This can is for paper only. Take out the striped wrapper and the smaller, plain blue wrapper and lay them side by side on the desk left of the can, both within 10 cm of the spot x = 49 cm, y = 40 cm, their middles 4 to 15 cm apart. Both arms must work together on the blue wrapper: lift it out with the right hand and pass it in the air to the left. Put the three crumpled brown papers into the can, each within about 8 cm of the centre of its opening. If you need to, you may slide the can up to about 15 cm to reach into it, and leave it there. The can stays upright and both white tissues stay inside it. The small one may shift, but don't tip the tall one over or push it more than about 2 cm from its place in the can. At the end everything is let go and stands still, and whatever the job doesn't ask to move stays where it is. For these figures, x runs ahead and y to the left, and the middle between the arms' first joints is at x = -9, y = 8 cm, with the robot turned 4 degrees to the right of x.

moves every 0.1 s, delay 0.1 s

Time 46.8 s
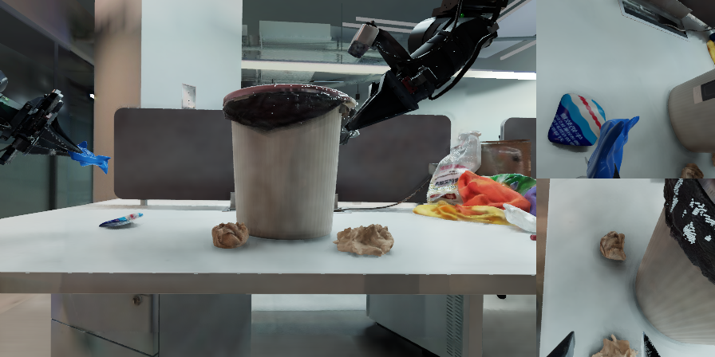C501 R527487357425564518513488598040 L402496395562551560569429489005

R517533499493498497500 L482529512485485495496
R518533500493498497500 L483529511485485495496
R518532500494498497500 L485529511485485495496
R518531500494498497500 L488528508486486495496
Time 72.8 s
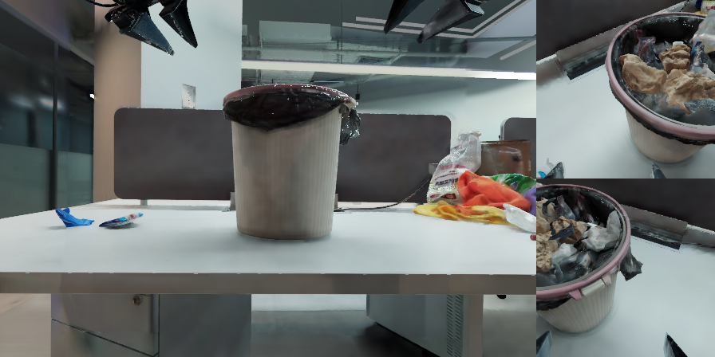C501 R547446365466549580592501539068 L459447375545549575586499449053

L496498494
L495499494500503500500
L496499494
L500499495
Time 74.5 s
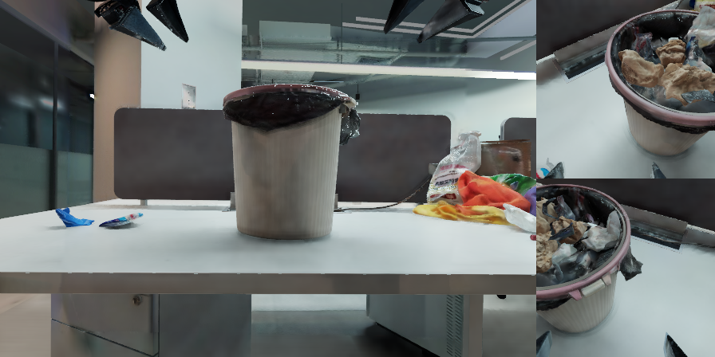C501 R544447367465549580592500540063 L457447373547549573584498447053

R470506518498499500495
R471503519498500500500
R470501520
R471503519498501500500
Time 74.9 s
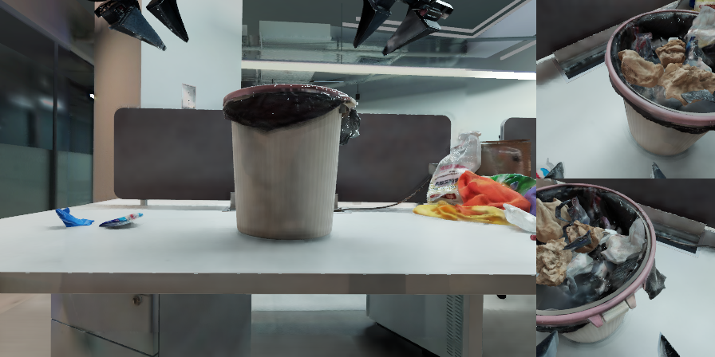C501 R533449373463552577591501542060 L457447373547549573584498447053

R472503519497501500500
R471503520
R472506518497500500500
R472507518496500500500
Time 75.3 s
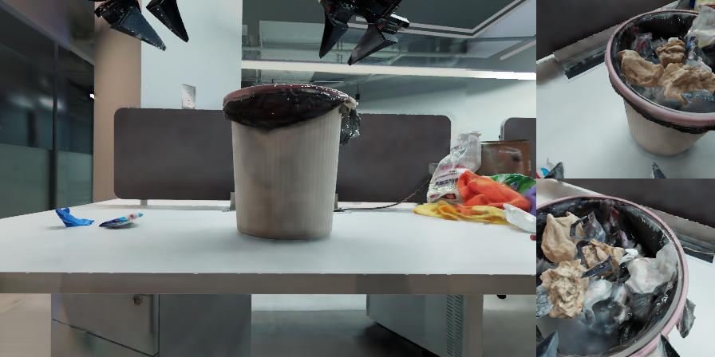C501 R520451382462554575590502544060 L457447373547549573584498446053

R471506518496501500500
R472506517497501500500
R472507517497500499500
R472507519497500499500
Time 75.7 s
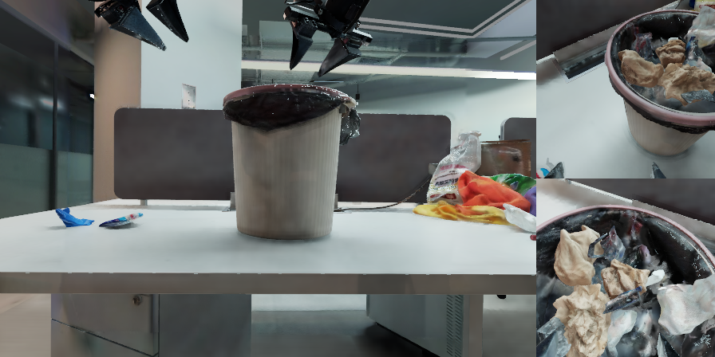C501 R509453389461556573589503545060 L457447373547549573584498446053

R472508517496500499500
R473511516496501499500
R473512517496501499500
R474512517497501500500
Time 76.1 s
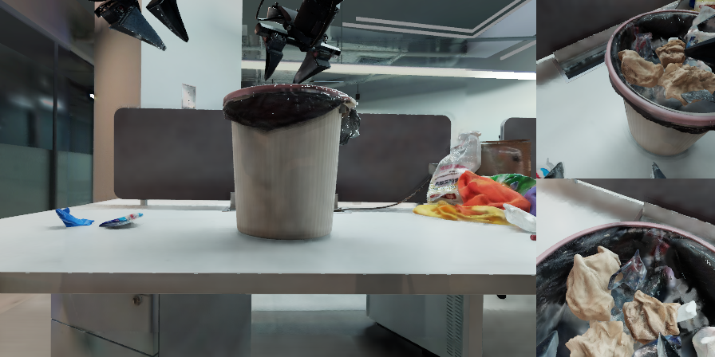C501 R496457398460559570589504546060 L457447373547549573584498446053

R478519515
R483521513498501500500
R486519511
R490513508500500501500
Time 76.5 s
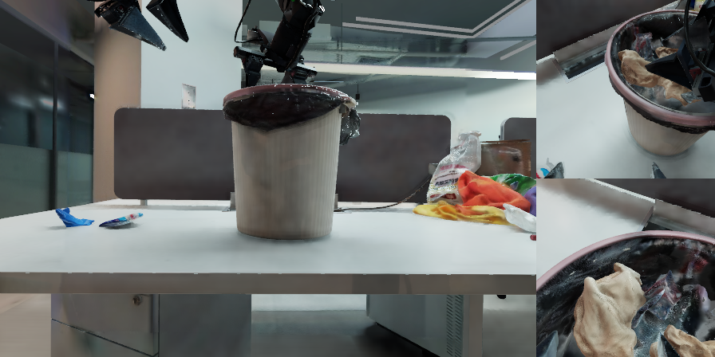C501 R489465402460561569588505547060 L457447373547549573584498446053

R494510506
R496509506501501501500
R498509504500501500500
R498508503
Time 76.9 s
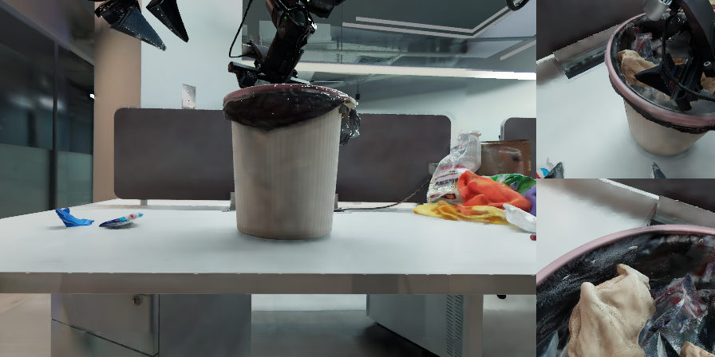C501 R488469404460560569588505547060 L457447373547549573584498446053

R498508503499501500500
R498507503
R499507502
R499505502499501500500
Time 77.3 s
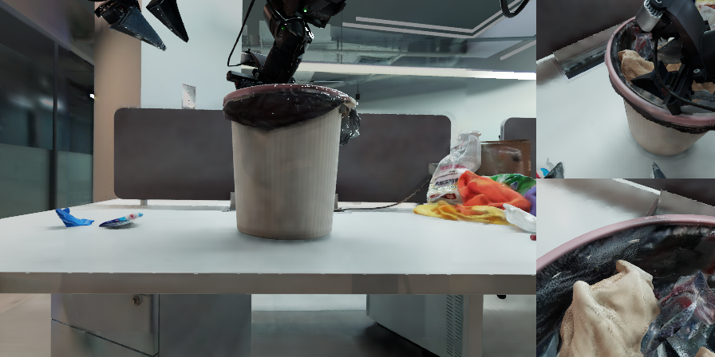C501 R487472405460561569588506546060 L457447373547549573584498446053

R499505501
R500505499
R501505498
R501505498
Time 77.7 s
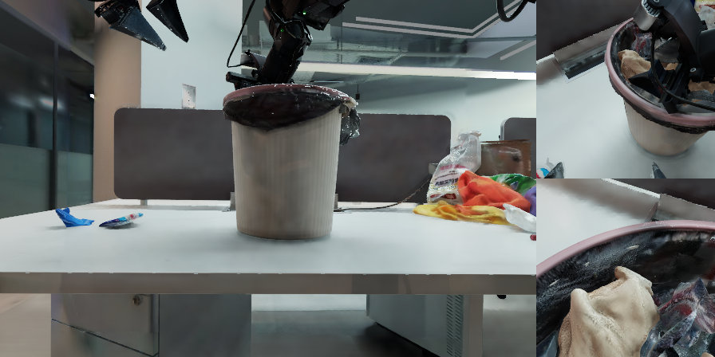C501 R487472406460560569588506546060 L457447373547549573584498446053

R501505498
R501505498
R501505498
R500504498
R500504498
R500504498
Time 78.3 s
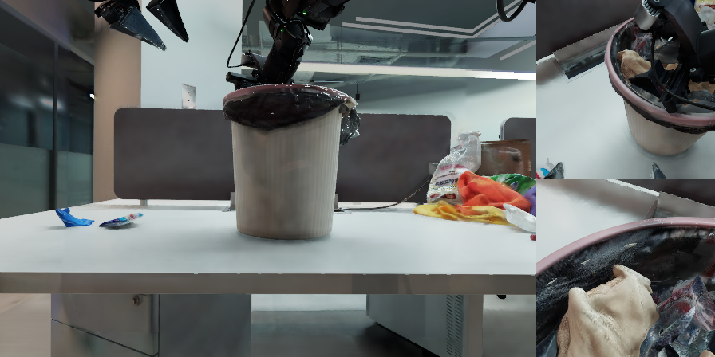C501 R487472406461561569589507545060 L457447373547549573584498446053

R500503499
R500503499
R500503498
R499503499
R499502499
R500501500500500500460
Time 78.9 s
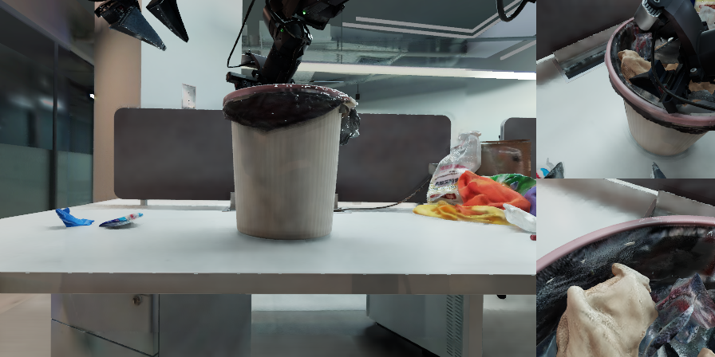C501 R487472406461561569589506545060 L457447373547549573584498446053

R500499500500500500460
R500498502501500500460
R501497502501500501463
R503494500501502501463
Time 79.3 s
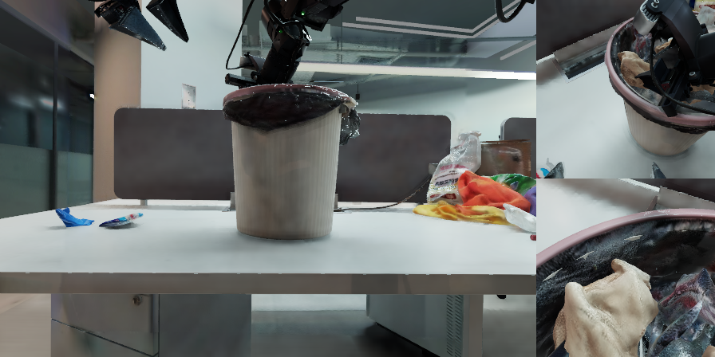C501 R487473405461562568589506545038 L457447373547549573584498446053

R506491498500503500463
R508491496500504499490
R510492495500504499490
R509492497501504500490
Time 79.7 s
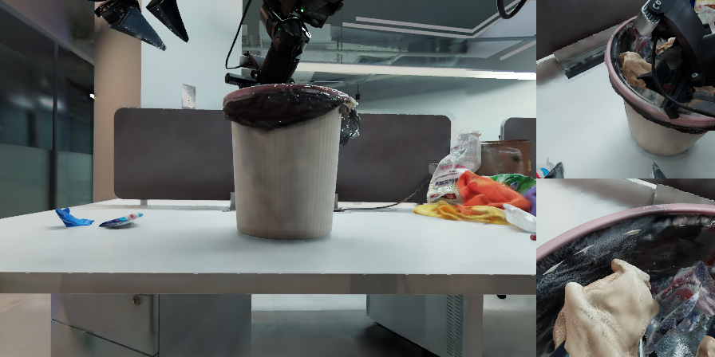C501 R488473403465564569590503543038 L457447373547549573584498446053

R509493498501504500490
R508494498501505500490
R508495498501505500490
R506495499501503501490
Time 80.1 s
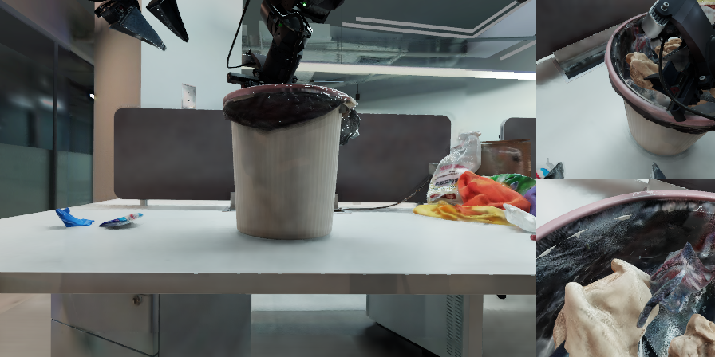C501 R490473402468564570592502540038 L457447373547549573584498446053

R504494501
R503494501
R503494501
R502494501
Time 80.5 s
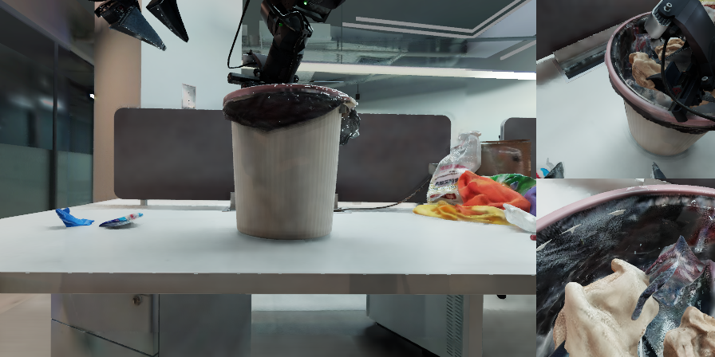C501 R491473402469564570592502539038 L457447373547549573584498446053

R502494501
R502494501
R501495501
R500495501
R500495501
R500496501
R500496501
R500496501
R500497501
R500497501
R499497501
